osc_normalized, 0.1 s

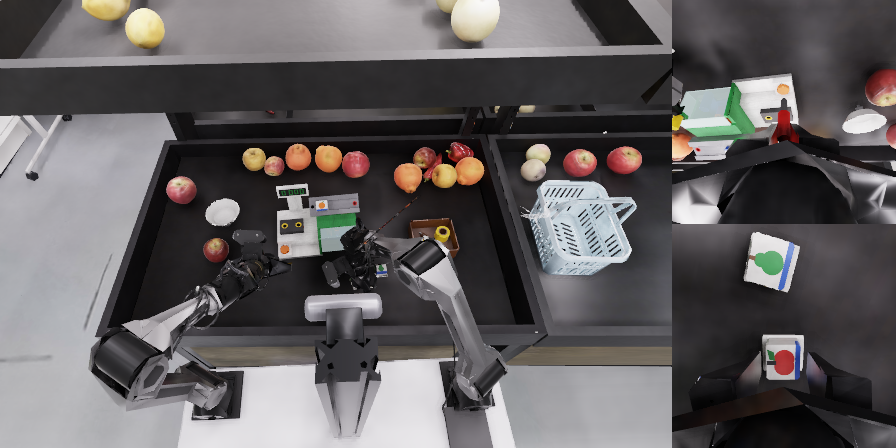R 319 -58 32, -3 -3 -100, -95 -32 3, 42. L 304 180 205, 62 -7 -78, 10 100 -2, 12. Camera -160 -4 1084, 54 0 -84, -3 -100 -2

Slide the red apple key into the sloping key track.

[-0.003, 0.002, 0.002, 0.000, 0.000, 0.000, 0.00, 0.000, 0.000, 0.000, 0.000, 0.000, 0.000, 1.00]
